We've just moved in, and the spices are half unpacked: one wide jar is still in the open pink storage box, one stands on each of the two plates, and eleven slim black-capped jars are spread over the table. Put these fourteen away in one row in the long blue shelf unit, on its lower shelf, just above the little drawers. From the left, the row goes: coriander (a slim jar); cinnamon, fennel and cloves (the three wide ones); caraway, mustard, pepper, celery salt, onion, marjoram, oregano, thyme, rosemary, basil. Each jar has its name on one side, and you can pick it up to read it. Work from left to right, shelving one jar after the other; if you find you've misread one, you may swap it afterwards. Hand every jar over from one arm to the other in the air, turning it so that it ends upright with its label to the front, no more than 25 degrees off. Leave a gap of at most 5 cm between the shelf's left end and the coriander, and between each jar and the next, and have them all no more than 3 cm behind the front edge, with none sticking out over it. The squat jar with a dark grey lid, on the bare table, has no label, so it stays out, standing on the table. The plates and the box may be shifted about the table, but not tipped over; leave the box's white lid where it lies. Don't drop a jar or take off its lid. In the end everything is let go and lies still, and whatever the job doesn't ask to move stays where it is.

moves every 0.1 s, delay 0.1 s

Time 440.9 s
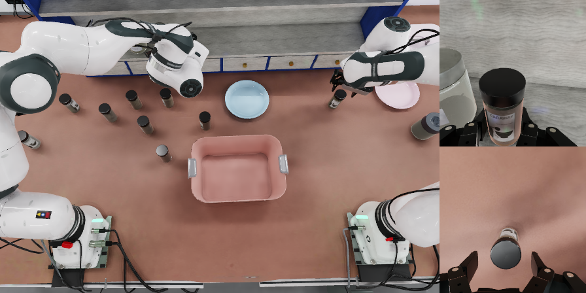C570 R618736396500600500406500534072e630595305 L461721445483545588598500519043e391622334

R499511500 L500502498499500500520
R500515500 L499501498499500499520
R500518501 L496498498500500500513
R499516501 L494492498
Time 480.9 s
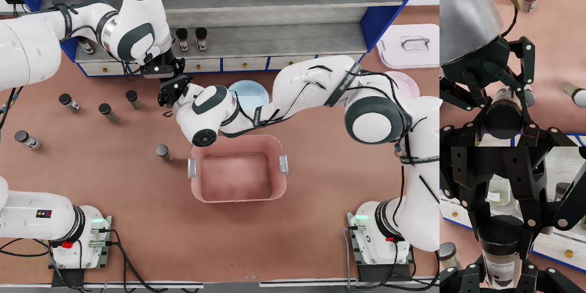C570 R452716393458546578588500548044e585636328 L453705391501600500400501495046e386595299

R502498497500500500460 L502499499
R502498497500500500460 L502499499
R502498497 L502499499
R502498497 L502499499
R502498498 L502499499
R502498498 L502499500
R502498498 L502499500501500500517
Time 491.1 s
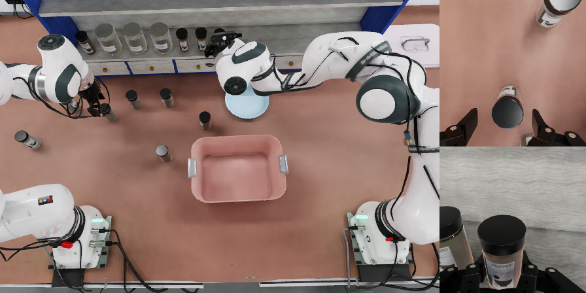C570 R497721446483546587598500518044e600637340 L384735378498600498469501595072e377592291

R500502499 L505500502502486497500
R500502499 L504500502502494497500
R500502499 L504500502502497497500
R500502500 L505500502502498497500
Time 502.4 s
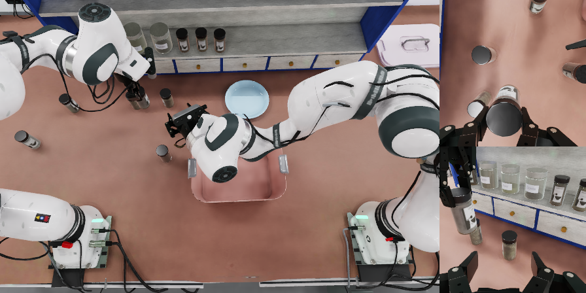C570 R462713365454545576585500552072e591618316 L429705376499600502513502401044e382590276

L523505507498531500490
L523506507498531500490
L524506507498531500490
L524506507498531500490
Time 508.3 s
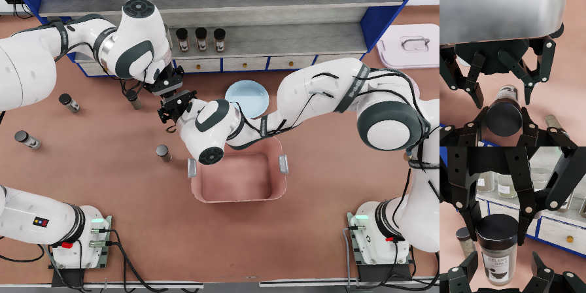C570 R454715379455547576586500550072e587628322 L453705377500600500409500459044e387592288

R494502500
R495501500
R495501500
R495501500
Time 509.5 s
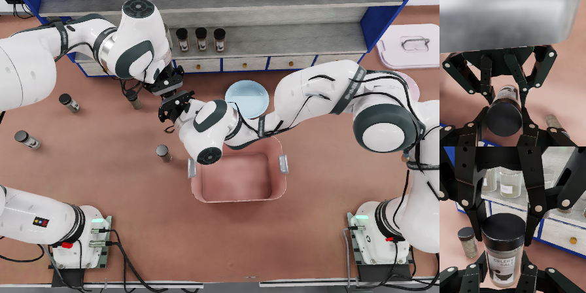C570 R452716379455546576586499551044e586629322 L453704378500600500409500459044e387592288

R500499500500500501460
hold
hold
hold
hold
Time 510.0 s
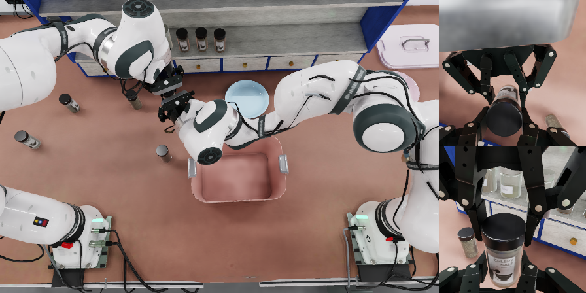C570 R452716379454546576586499551043e586629322 L453704378500600500409500459044e387592288

L501501499500500500519
L501501499500500500519
L501501499500500500519
L501501499500500500512
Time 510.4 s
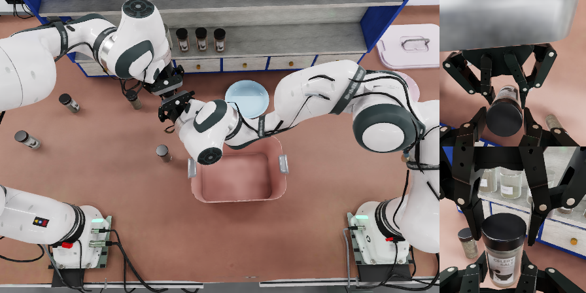C570 R452716379454545576586500551043e586629322 L453704378500600500409500459063e387592288

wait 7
L501492500
L501482500
L500475500
L500469500
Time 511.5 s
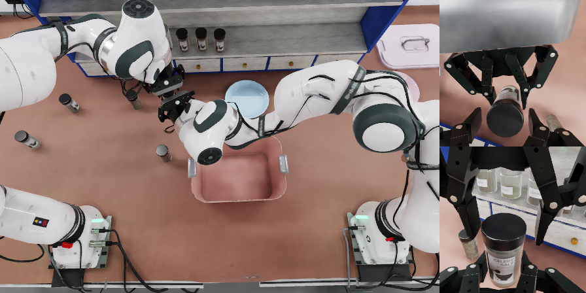C570 R452715379454545576586500551043e586629322 L454703378500600501409501459063e387592287

R508500505 L499474499
R515500510500502499490 L499481498
R526499518500504499490 L499489498
R536499522500505499490 L499493498
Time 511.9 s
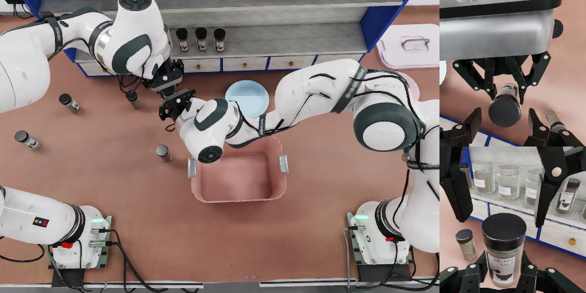C570 R454716382455546577587500550043e587628323 L454698378500600502409501458063e386591285

R535498518500504499490 L499494498
R539495519501505500490 L502497498498496500509
R542493519501505500490 L506501499499492500509
R545493521501506500490 L508505499499487500508
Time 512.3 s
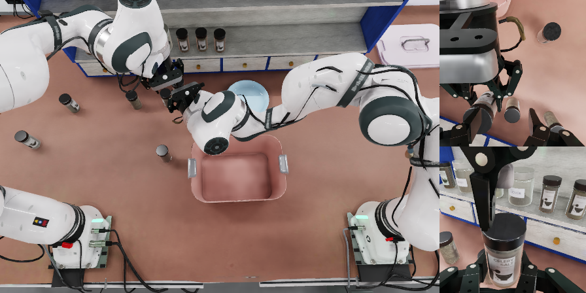C570 R463717389460546579589501545043e590626325 L454697377500600501410500456072e386591285

R548493523502506500490 L510509498499484500500
R549493524501506499490 L512512499499483500500
R549493524501506499490 L513514499499482500500
R549492524501506500490 L514516501500482500500
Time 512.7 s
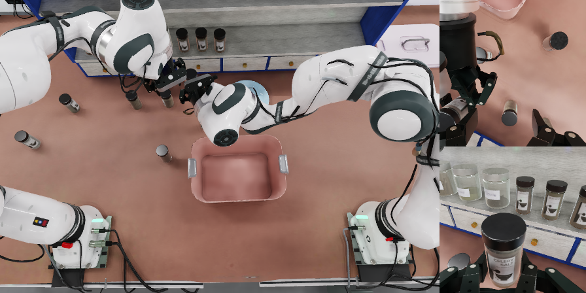C570 R474716398465546581592500540043e595623326 L456698375500600500417500444072e387591285

R549492524501506500490 L515516502500482500500
R548493523501506500490 L515516504501482500500
R548493523501506500490 L515516505501482500500
R548492523502506500490 L515515506502482500500
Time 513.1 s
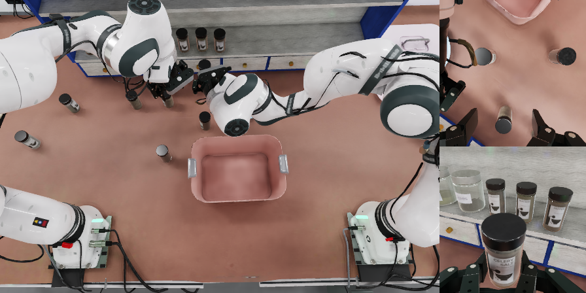C570 R487716407470547583594500534043e600619327 L459701374501600498428499430072e388592287

R547492523502506500490 L515515507502483501500
R547492523502505500490 L515515507502483501500
R546492523501505500490 L515515508502483501500
R546491523501505500490 L514516509503483502500
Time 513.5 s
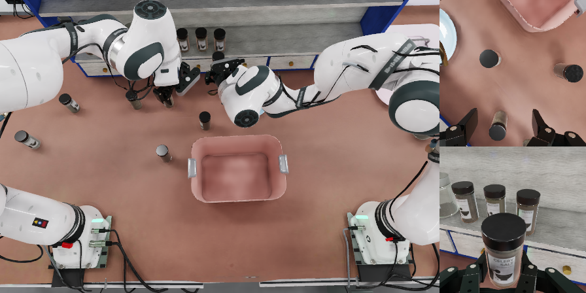C570 R499716416476547585596500527043e604617327 L462704372502600497441499419072e389593289

R545491525502505500490 L514516509503483502500
R543492526502506500490 L515517508503482502500
R539493524502505500490 L514516508503483501500
R531494529501504500490 L515517508503482501500
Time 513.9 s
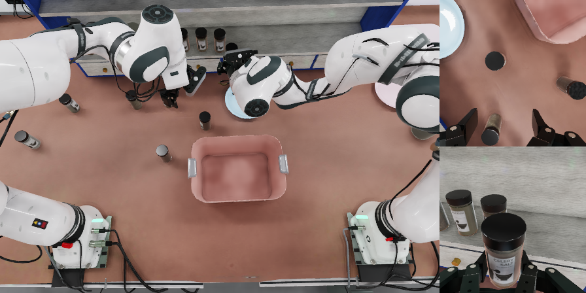C570 R510716425481547586598500521043e608616328 L466707372501600497456498410072e390593292

R525495534501503500490 L516518508503480502500
R516494527 L513515509503484502500
R505495531 L515516508503483502500
R497499533 L516518508503481501500
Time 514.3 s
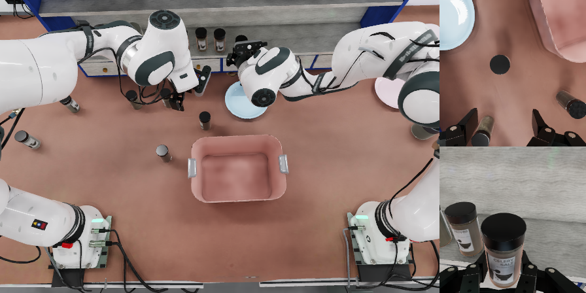C570 R518715433484547587598501518043e610616330 L469710371501600497473498404072e391594294

R491503537 L518520507503478501500
R489507541 L519522507503476501500
R489512536 L520523506503476502500
R490514529 L520524507503476502500
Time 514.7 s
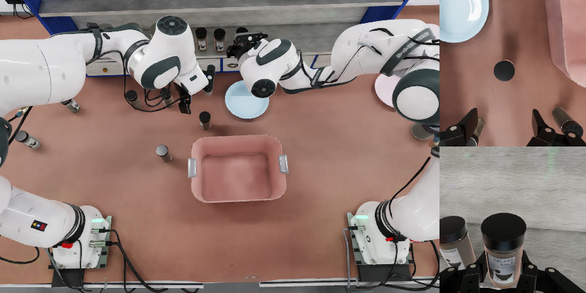C570 R517715442484546587599502517043e609620333 L473714370501600498496498400072e393596297

R491514519 L520525507503476501500
R492512512501498498490 L520526508503475501500
R493509508502498498490 L519529508503475501500
R494506507502498498490 L518531508503475501500
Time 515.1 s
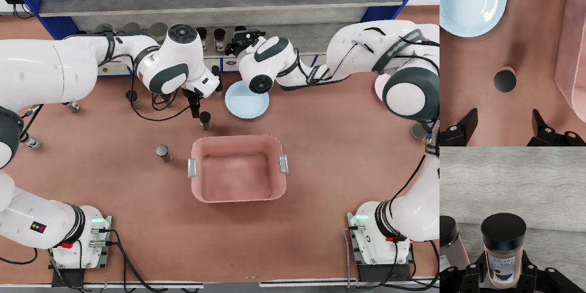C570 R516719445484547587599502517043e609624336 L478719369501600497521497402072e396598301

R494505506502498498490 L517533509503479501500
R495504506 L515533509503482501500
R495503506 L512530509503486501500
R495503506 L510525510503489501500
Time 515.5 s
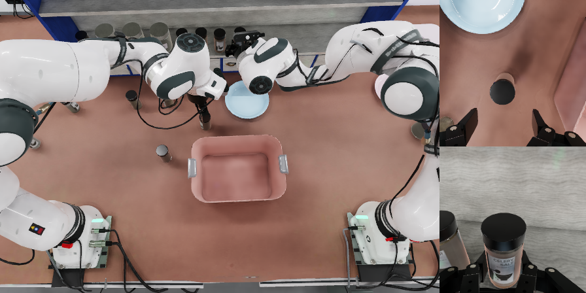C570 R516720445484547587598501518043e608625337 L481726368501600497539497408072e399601305

R495503506 L507522510504493501500
R495503506 L506519510504495501500
R495502506 L505518510504497501500
R495503506 L504517509504497501500
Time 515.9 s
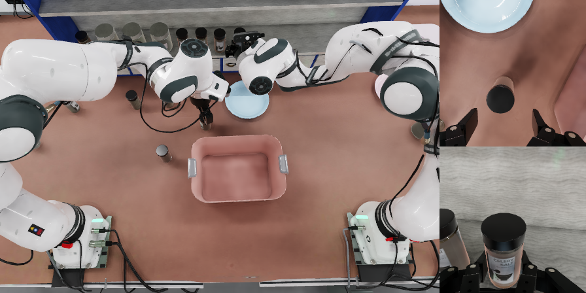C570 R516720445484547587598501518043e608625337 L483730368501600497544497410072e400603308

R495503506 L504517510504498501500
R495504505 L504517509503498501500
R496504503 L504515509503498501500
R497504501 L504512509504499501500e510506504
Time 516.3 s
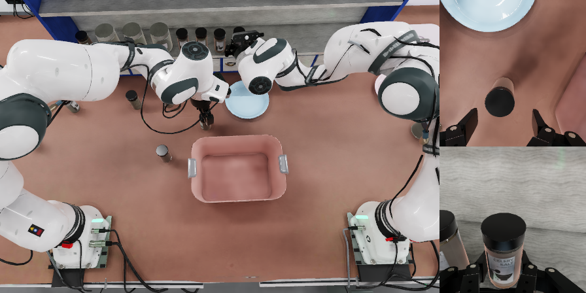C570 R515720447483545588598500519043e608626337 L483733368501600497546497411072e401604309

R499504500 L504510509504499501500e509505503
R499504500 L504509508504499501500
R500504500 L504508507503499500500
R500504499 L504507507503499500500
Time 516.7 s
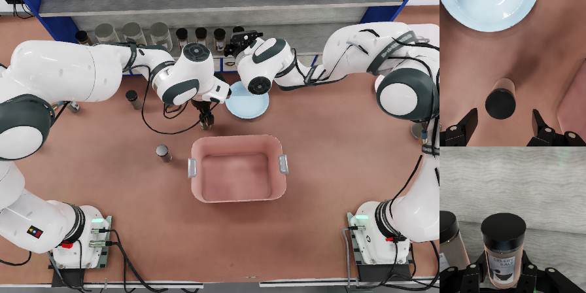C570 R514720447483545588598500519043e607626337 L483734369500600498546498411072e402604309

R500504499 L502507507
R500504499 L501506505
R500504499 L501504503
R500504499 L501501502
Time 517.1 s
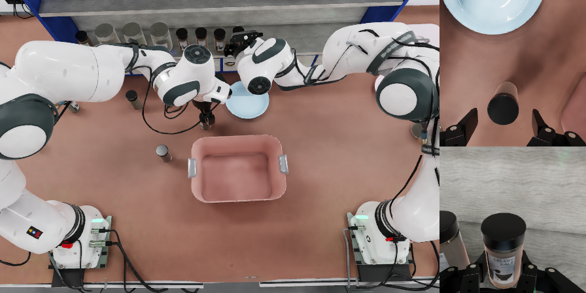C570 R514720447483545588598500519043e607626337 L483736370500600500547500411072e403605310

R500504499
R500504499
R500504499
R500504499
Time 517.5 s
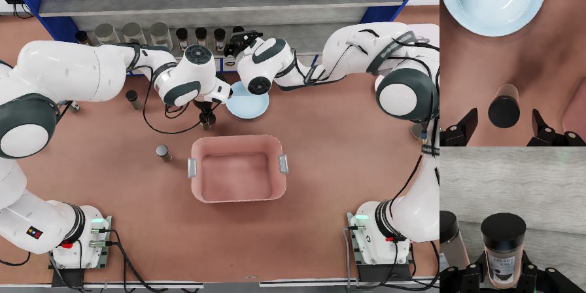C570 R514720447483545588598499519043e607627337 L484736371500600500546500411072e403605310

R500504499 L498499499
R500504499 L498499499
R500504499 L498499499
R500504499 L498499499
R500504499 L498499499
R500504499 L498499499
R500504499 L498499499
R500504499 L498499499
R500504499 L498499499
R500504499 L498499499
R500504499 L498499499
R500504499499501500520 L498506499
R500504499499501500520 L497512499
R502503499499501500520 L496516499
R504501500499501500515 L497519499
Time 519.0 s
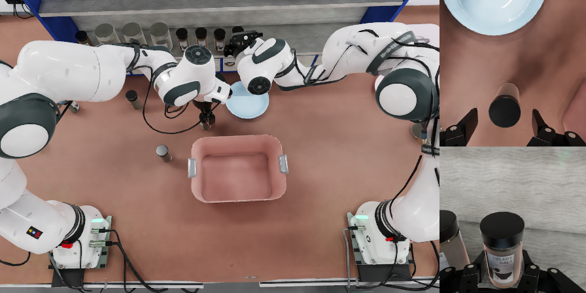C570 R514722447483545587598499519061e607627337 L483736371499600500546501411072e403606310

R506494499 L500518500
R507488498 L503517501
R508484494 L504514501
R510482490 L505510501
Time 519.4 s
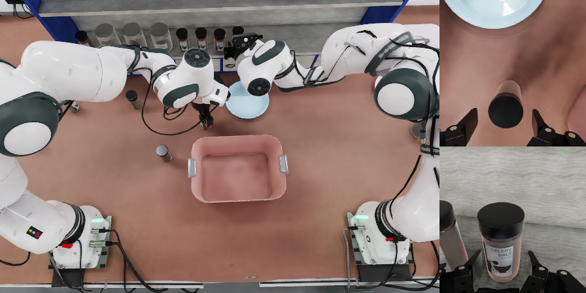C570 R515723447484546587598499519063e607627338 L481740371499600500546500411072e404606311

R511480485 L505508501
R511478481 L505506501
R512477476 L505506501
R513477473 L505506501
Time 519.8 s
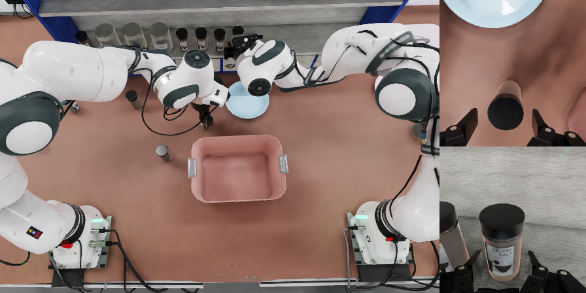C570 R515722445483546587598499519063e607626337 L482740371499600500546500411072e404607312

R515478471 L504506500
R517479470 L503505500
R517481475 L501503500500500500460
R517482481 L500501500500500500460
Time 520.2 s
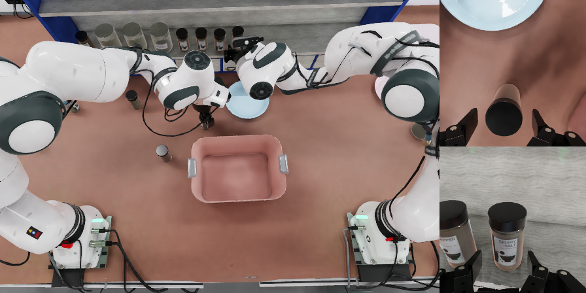C570 R515721441482546587598500520063e608623335 L483742371500600500546500411071e404607312

R516483486 L500499501500500500460
R515484489 L500498501500500500460
R513487489 L500498501500500500460
R511491490 L500498501500500500460
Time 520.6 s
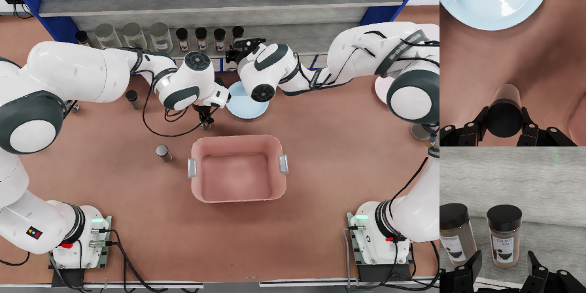C570 R517717438483545588598500519063e609619332 L483742371500600500546500411044e405607313

R508497492 L500498501500500500460
R505501495
R502503498
R499504500
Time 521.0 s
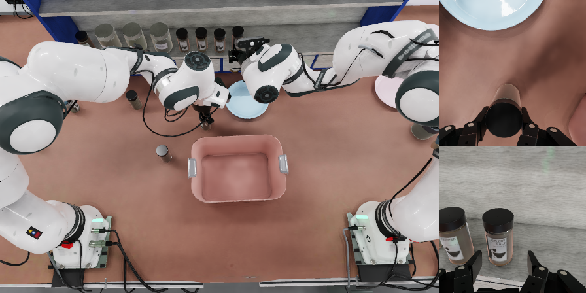C570 R519716436484545588598500518063e610616330 L483742371500600500546500411044e405607313

R497503502
R497502502
R497502502
R497502502 L500491500500496500490
R497502503 L500483499500492501490
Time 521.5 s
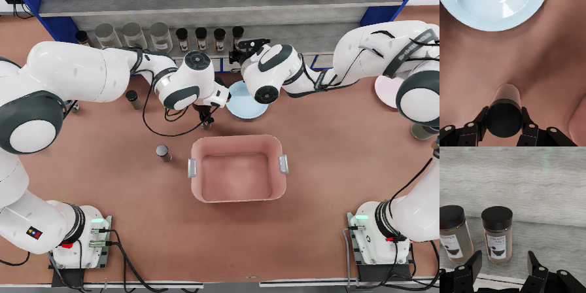C570 R519716436484546588598500518063e610616330 L483742371500600500547500412044e404607312

R497502503 L499469499499486501490
R497502503 L497456497499481501490
R497502503 L497462495498484500490
R497502503 L496460493498482500490
